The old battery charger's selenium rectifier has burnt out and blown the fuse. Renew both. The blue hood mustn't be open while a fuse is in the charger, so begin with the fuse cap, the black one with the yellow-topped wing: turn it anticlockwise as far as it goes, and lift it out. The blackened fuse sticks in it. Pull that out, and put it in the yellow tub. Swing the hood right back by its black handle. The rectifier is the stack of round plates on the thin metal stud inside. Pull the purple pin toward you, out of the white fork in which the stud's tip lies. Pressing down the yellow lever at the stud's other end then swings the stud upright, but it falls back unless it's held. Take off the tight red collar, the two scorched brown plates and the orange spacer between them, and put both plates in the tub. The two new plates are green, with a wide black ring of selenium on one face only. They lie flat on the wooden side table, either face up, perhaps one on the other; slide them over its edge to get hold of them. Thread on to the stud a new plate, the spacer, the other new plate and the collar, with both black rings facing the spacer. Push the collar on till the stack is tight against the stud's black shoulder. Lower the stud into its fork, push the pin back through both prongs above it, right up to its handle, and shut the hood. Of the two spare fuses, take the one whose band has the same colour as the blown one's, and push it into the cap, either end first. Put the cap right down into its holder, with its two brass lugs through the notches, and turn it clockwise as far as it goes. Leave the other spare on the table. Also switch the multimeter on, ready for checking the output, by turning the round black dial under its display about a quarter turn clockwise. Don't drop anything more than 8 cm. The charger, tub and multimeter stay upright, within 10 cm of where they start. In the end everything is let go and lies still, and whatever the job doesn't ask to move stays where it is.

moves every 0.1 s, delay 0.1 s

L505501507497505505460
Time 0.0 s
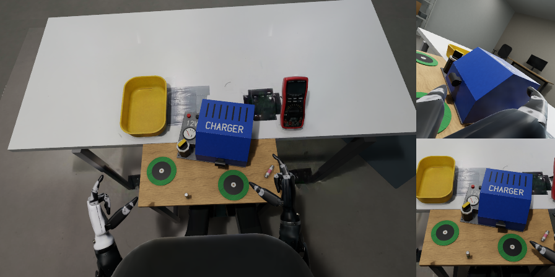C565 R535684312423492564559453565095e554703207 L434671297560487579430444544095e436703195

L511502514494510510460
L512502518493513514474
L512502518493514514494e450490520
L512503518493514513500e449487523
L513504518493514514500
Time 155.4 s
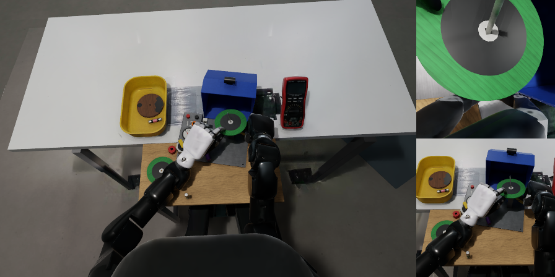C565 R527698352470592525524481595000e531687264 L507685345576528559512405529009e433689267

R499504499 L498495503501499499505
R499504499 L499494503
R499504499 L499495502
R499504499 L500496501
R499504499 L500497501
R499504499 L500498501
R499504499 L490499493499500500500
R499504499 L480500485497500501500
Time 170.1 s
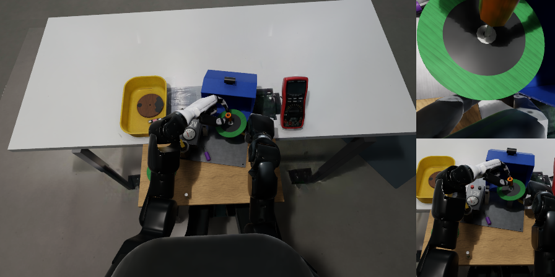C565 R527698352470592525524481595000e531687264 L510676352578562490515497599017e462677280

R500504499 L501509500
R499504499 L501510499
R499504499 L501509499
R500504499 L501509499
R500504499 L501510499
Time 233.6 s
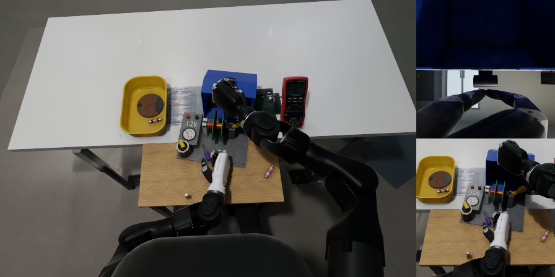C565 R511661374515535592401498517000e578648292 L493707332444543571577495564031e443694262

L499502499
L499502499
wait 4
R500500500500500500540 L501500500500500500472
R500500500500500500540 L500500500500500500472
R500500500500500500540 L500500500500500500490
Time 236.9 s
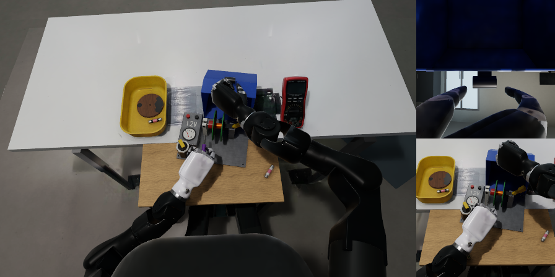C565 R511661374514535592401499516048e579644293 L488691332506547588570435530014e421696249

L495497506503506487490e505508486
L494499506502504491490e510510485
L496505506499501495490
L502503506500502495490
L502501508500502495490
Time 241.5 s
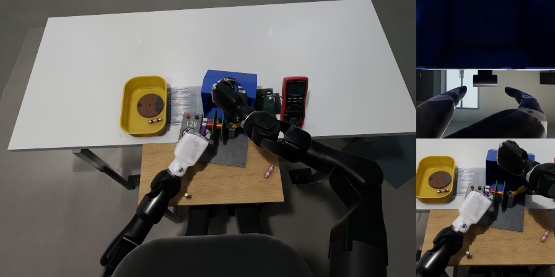C565 R511661374514535593401498516048e579643294 L489691348522541589559422521014e431697254

L501499502
L501499502
L501499502
L501499502
L501499502
L501499502
L501499502
L501499502
L501499502
R499503505 L501499502500500500519
R499505510 L501499502500500500519
R499506513 L501499502500500500515
R497506513 L501499500500500500505
R497503508 L498500492
R497501503 L495500484
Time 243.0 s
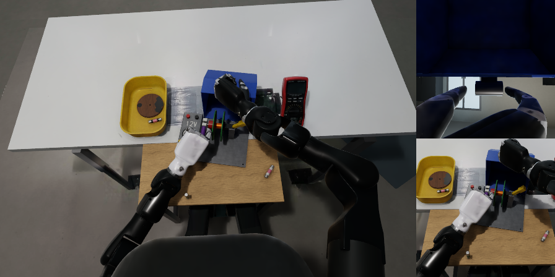C565 R514663379516535592402498518048e577644294 L490691349522541589559422521022e431697254

R497499499 L496502486
R497499499 L495502486
R498500499 L494499487
R498500500 L494498486
L494500488
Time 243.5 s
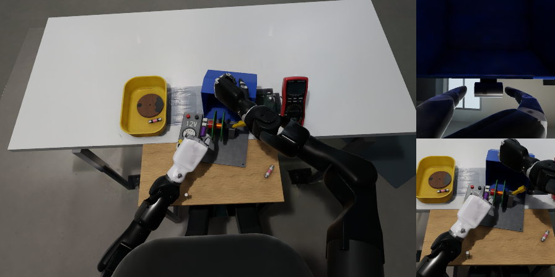C565 R513663380516535592402498518048e576644294 L489690342523540588558421521022e429698249

L495500490
L495500491
L496500491
L496500491
L496501493
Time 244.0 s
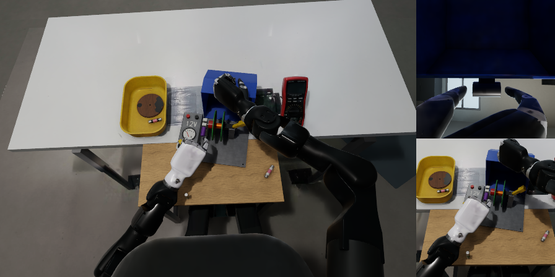C565 R513663380515535592401498517048e576644294 L488689338523540588558421521022e427699246

L496502496
L497503498
L498502499
L498502499
L498502499
L498501499
hold
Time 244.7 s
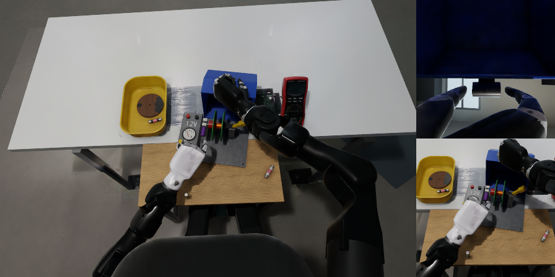C565 R513663380515535592401498517048e576644294 L487689337523541588558422521022e426699245

hold
hold
hold
L500500500500500500475
L500500500500500500475
L500500500500500500493
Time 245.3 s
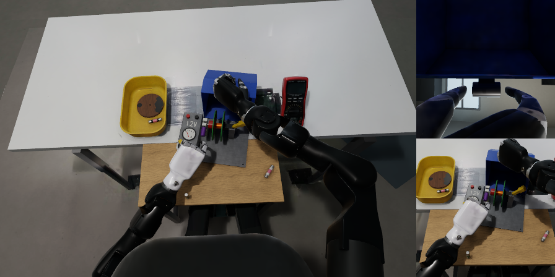C565 R513663380515535592401498517049e576644294 L487689337523541589559422521005e426699245

hold
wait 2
L501503506
L502506511
L503505513
L504501511
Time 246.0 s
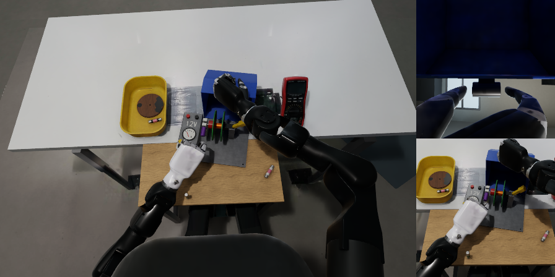C565 R513663380515535592401498517049e576644294 L486692339521542588560423522000e426699246

L504499509
L503498509
L503498508
L503497508
L503496509
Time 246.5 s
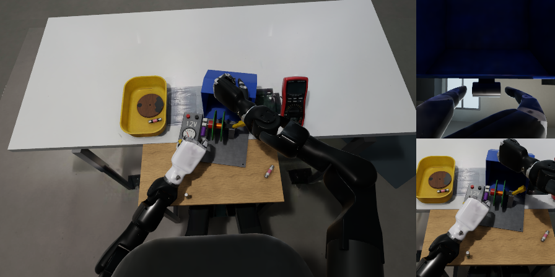C565 R513663380515535592401498517049e576644294 L487694343522542588560423522000e428698248

L503495507
L502495504
L502496502
L502496501
L502496501
L502496501
L501496501
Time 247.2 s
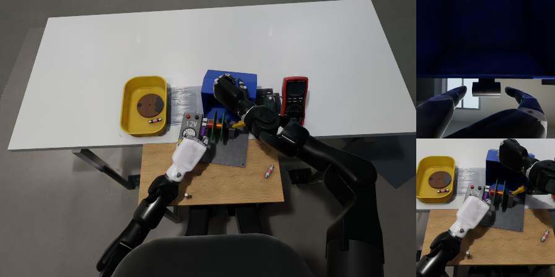C565 R513663380515535592401498517049e576644294 L488693344522542588560423522000e429698250

L500498501
hold
hold
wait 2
R498500499501500501473 L497499490498500497500
R496500498501500501473 L494499480497500494500
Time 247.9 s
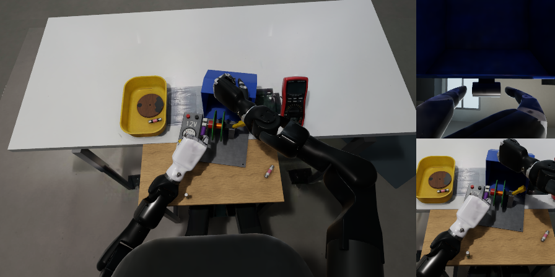C565 R513663380515535593401498517045e576644294 L488692344523541588559422521000e429698249

R497501498500500500486 L489500477494500489500
R498501499500500500495 L484502480490500485500
R498502499500500500495 L482498484489500484500
R498502498499500500495 L482496485490500484500
R498502498499500500505 L484495487490501484500
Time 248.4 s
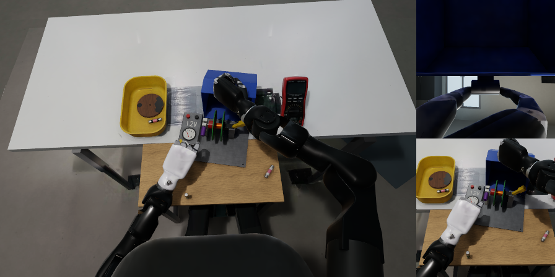C565 R512662380515534593401498517033e576644294 L483689336535544583538413531000e427701241

R498502498 L485496488489501484500
R498502499 L487495491489502485500
R498501499 L489495493489502485500
R498501499 L490496497489501485500
R498501499 L491497498489501485500
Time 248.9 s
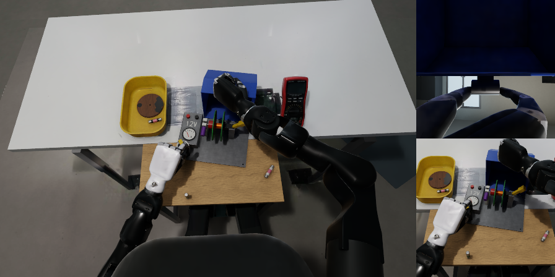C565 R512662380516534593402498517034e576644294 L477685332550546573512412546000e426702236

L493498498488501485500
R498500499 L494498498488502485500
L494498499488501485500
L492500501488500485500
L493501500488500485500
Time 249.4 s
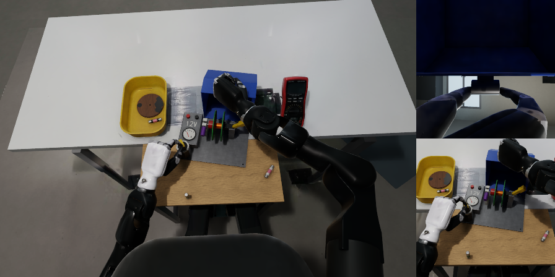C565 R512662380516534593402498518034e576644294 L473684332565543563490423563000e427702235

L493502500488500485500
L492504501488500484500
L491506502488500484500
L490508501487500485500
L489510500487500485500
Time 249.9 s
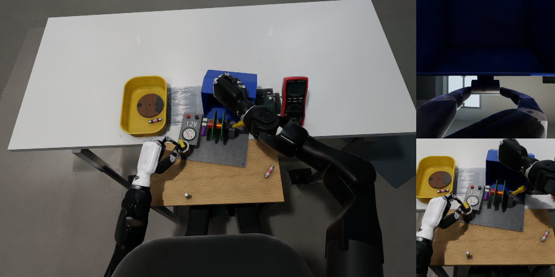C565 R512662380516534593402498518034e576644294 L470684333576535555470444577000e430703234

L488510499488499484500e513504493
L488512499489499484500e515505492
L488513498489499482500
L487515497490498482500
L490515496491499483500
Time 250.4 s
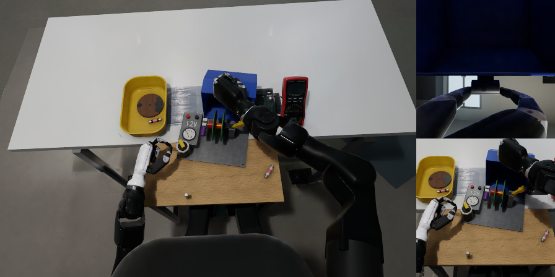C565 R512662380516534593402498518034e576644294 L464688333584520550456470585000e435705232

L494515496491500482500
L499512497492502482500
L503511498493503481500
L506508500496502488500
L507505501498501494500
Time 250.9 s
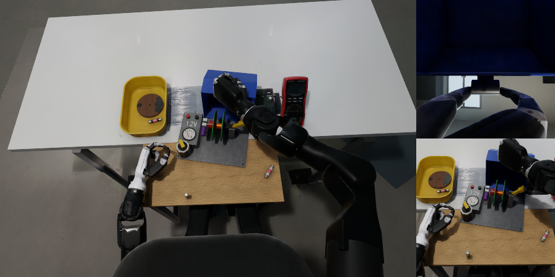C565 R512662380516534593402498518034e576644294 L463692333588499548452496588000e440706230

L508501501500501497500
L508500502500501497500
L508499503500502497500
L506498502
L503498500
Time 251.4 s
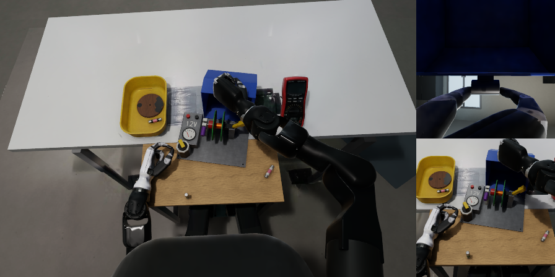C565 R512662380516534593402498518034e576644294 L466694334588494547453501588000e443706231

L502499499
L502499499
L502499499
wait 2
R499499485499500501500 L501499499500500500540
R498497470497500501500 L500500499500500500540
R499496470 L500500500500500500536
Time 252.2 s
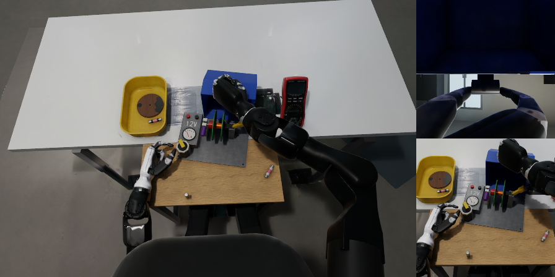C565 R512662376517535592402498519034e577644294 L466693334588493547453500588021e443706231

R498500470497499501500 L500501500499500500516
R497502467497500501500 L500501500499500500509
R497504469497500501500
R497507468496499501500
R496510466496500501500
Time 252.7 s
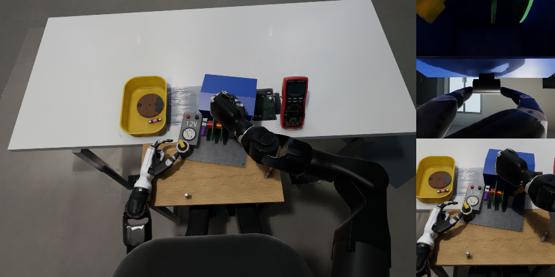C565 R510661361516539591402498518034e582645292 L466693334588493547453501588043e443706231

R496510470496500501500
R495514471496500502500
R494517468496499502500
R493518470496499501490e500511496
R493522471496499501490
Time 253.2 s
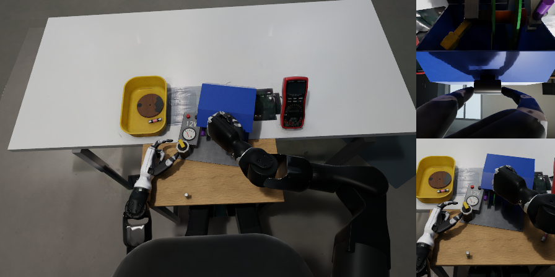C565 R508666347516544588402498519035e584649289 L466693334588494547453501588043e443706231

R493526470495499501490
R493526472495499502490
R493530474495499501490
R493535473494499501490
R493535475493499501490
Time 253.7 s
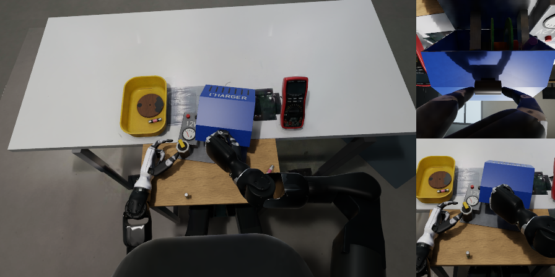C565 R506674335516547587402498519035e583656287 L466693334588494547453501588043e443706231

R493539478493499501490
R494537482495500501490
R496536484495500501490
R499526492496501500490
R500519497497501500490
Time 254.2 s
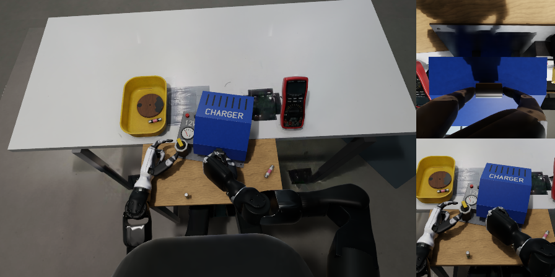C565 R503688325513554583401498517036e581666282 L466693334588494547453501588043e443706231

R501517499
R501517499499501501490e500514489
R501513501e500512491
R501511502
R501508503499502501490
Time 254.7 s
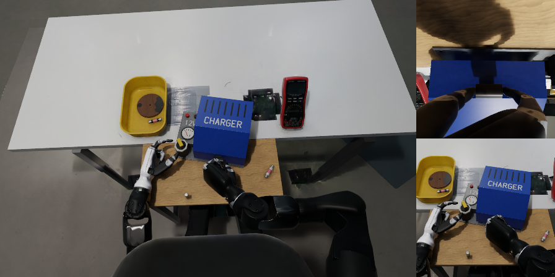C565 R502695322513556582401498516036e581670279 L466693334588494547453501588043e443706231

R501508503
R502507503
R502507504
R501507504
R502505504 Le505500500
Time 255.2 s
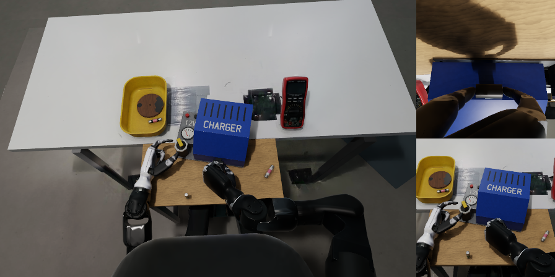C565 R502699321513558581401499517036e581672277 L466693334588494547453501588043e443706231

R502501505 Le505500500
R502500505
R502500505
R502501505
R502501505
R502501505
R502500505
R502500505
R502500505
R502500505
R502500505
R502501505
R502501505500501500517 L504500504
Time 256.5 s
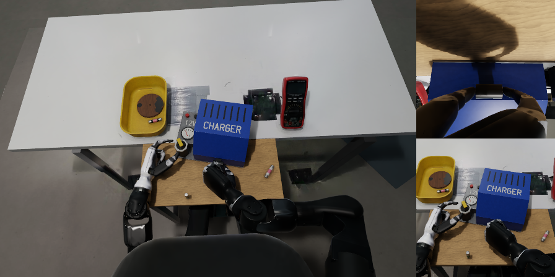C565 R502699321513558581401498517035e581673277 L467693334588494546454501589043e445706232

R502500505500501500517 L508500507
R503500506501502500510 L511499510
R506500507 L512499510500499500500
R509493495500503501500 L508499507
R511487484500504502500 L503500503
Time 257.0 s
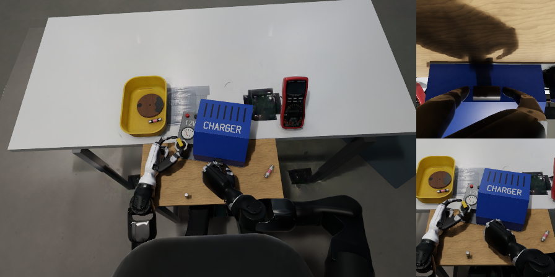C565 R502699321512558580401498517042e581673276 L470693337588494546453501589043e447706234

R522493481498506505500
R533504485497509506500 L499501501
R537510490497510505500
R538512491496512502500
R540511491495514500500
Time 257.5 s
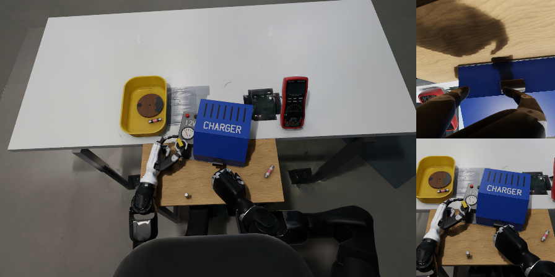C565 R511698314515561577404489527042e587676269 L471693338588493547453501588043e447705235

R532508493495511499500e512510478
R532503493496511497500e510509480
R535501491495513496500
R530500491496510496500
R525501495497508498500
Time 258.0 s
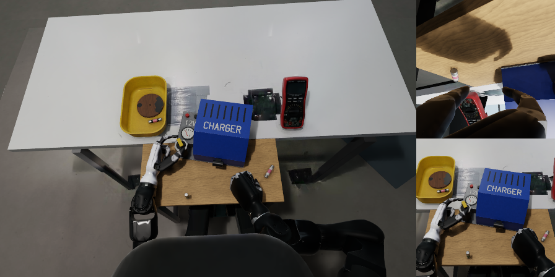C565 R527699311531566569411494546042e593679261 L471693338588493547453501588043e447705235

R524503498498508499500e509506482
R523504499498507500500e508508480
R519506496497506500500
R516505496497505499500
R510502498499503499500
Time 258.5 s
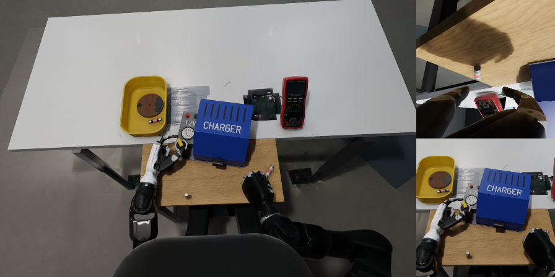C565 R536700310538568563417496555042e596681256 L471693338588493547453501588043e447705235

R507503501e501506489 Le505500500
R506506503e500508487 Le505500500
R505508502499502500500
R505509502
R504507503
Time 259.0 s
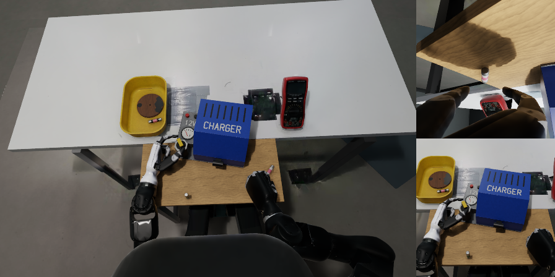C565 R539702310541568561418498557042e597682252 L471693338588494547453501588043e448705235

R504505503
R504502502e499505492
R503500501e498505493
R502501499
hold
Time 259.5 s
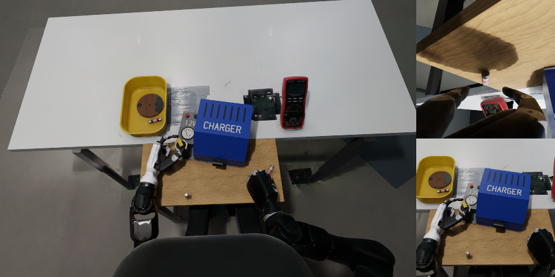C565 R540703311541568561418498558042e597683250 L471693338588494547453501588043e448705235

hold
hold
R505505505500501500483 L499500500500500500466
R508509508500500500483 L500500500500500500466
R507508506499501500491 L500500500500500500483
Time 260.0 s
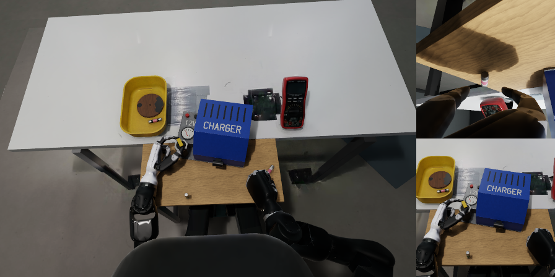C565 R540704312540568561418497557035e597684250 L471693338588494547453501588030e448705235

R507508506 L499500500500500500488
R505508507 L500500500500500500488
R505508507 L500500500500500500488
R505507505e501502495 L500500500500497500490
R504506505e500502495 L500500499500494500490
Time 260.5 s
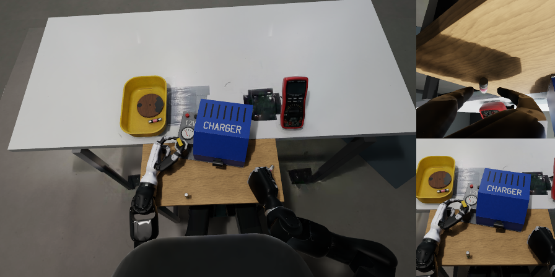C565 R542708316541568561418497558030e598683249 L471693338588494547453501588029e449705235

R504507503 L499500499500493500490
R503507504 L499500499500493499490
R503505503 L499500499500494499490
R502503502 L499499499500499499490
L499499500500504500490
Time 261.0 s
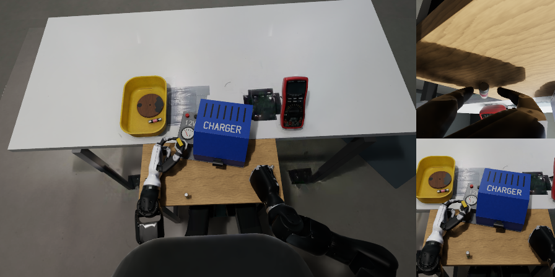C565 R543710317541568561418498558030e598684248 L471693338584494554446501584029e453706233

L499499500500504500490
hold
hold
hold
hold
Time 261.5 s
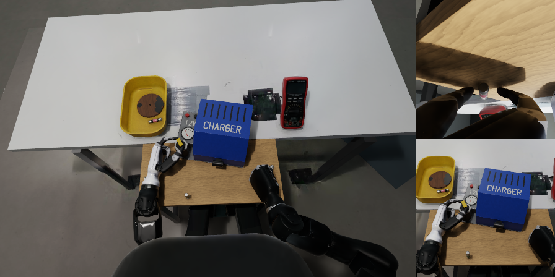C565 R543710317541568560418498558030e598684248 L471693338585493552448501585029e452706233

R500500500500500500472 L499492500
R500500500500500500472 L500485500
R500500500500500500494 L500475500
R500500500500500500494 L500470500
R500491500500500500494 L493474497499505494490
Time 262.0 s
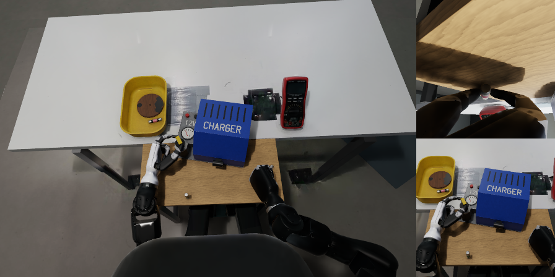C565 R543710317541568560419498558010e598683248 L471687338585493552448502586029e450705235

R500483500 L485480495496509488490
R500472498502494502494 L476487495494511487490
R498464498504488505494 L475488494494512488490
R497466497505484507494 L477487493494512488490
R496470497505483507494 L478496491492512493490
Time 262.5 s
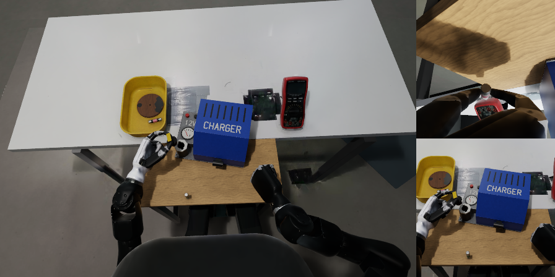C565 R541701315529571564413492549010e603678249 L465676334590474535469518593029e436703238

R493476496504483507494 L486493489491511492490
R489479497504483507494 L495487487491511490490e449477500
R483483496505483507494 L504485485489509490490
R480485495505483507494 L510484485488507490490
R478487494504483507494 L520485484487505490490
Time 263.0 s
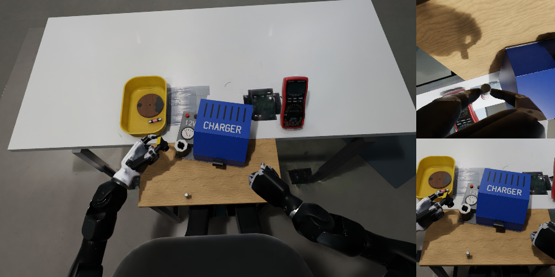C565 R534691312496568574405475518010e613669248 L461669328588460525492539592029e409694238

R477486495503483507494 L524487485485503490490
R476486495503482507494 L526488487485501491490
R475485496504482508494 L525489490485500492490e499496511
R475485496504483508494 L524491492484499491490e503498513
R475486495504483508494 L522491494484498491490
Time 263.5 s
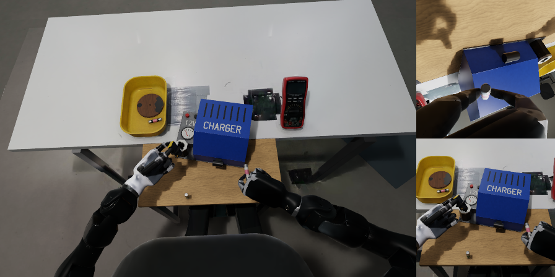C565 R522684309464560571409461488010e613666251 L471664323580452536504564577029e404690241

R474486495504482508494 L520493496484498491490
R473486495504482508494 L519493497485499490490e508498518
R473485496504482508494 L516494497485499489490e503494518
R472484495504482508494 L515494497485499490490
R472484495504482508494e483494529 L508496498491499494490
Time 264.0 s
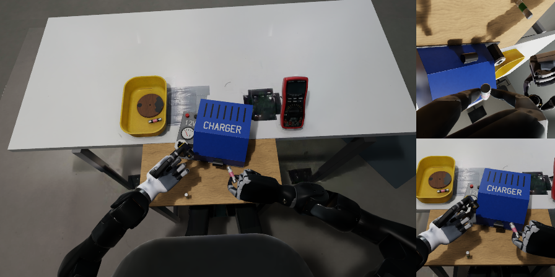C565 R510677305436549559424450459010e609666258 L479662321570452553514582555029e407689247

R472485495504482508494e481492531 L505496498498500498490e494492508
R482489500503489505494 Le488488506
R484488503503490505494
R484489502503489505494
R483490503503489505494
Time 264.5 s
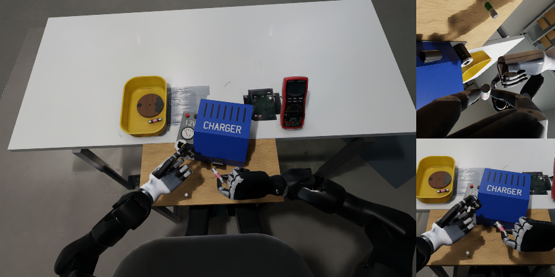C565 R501672304419538544442444441010e603664268 L481661321568453556516585551029e406686251

R488493502502493503494e489490519 Le493493503
R491494503501495501494e492487517 Le491491504
R493493504502496500494
R493492506502497501494
R493494504501496501494
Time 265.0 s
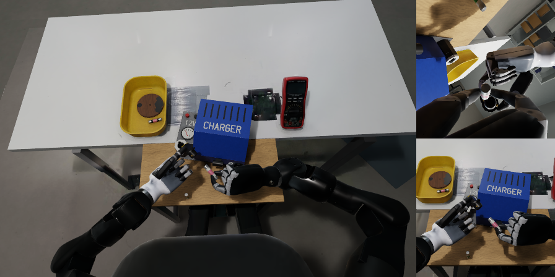C565 R497669305413534536450443435010e598661274 L481661321568453556517585551029e404685252

R492494503501496501494
R493494504501496501494 Le493492504
R494495502501497501494e494490511 Le493492504
R496497501e497491508
R498498500
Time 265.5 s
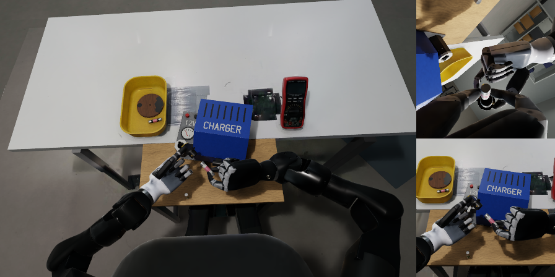C565 R495667307411532532455442432010e595660278 L481661321568453556517584551029e402683252

R499498500
hold
hold
hold
hold
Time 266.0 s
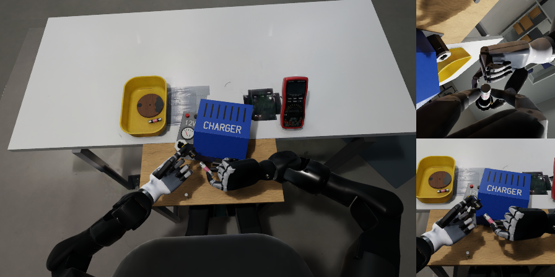C565 R494667307411531532455443431010e595659279 L481661321568453556517584551029e402683253

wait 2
R494501506496502497494
R489502513492504494494
R490498511491504492494
R493495506491503492494
R495494503495501495494e499479512
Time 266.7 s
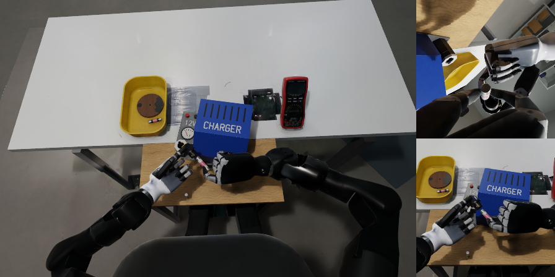C565 R492667310415541532448439440010e593656281 L481661321568453556517584551029e402683253

R495496504e497480512
R498495505
R499493503
R500493502
R500493502 L501502499
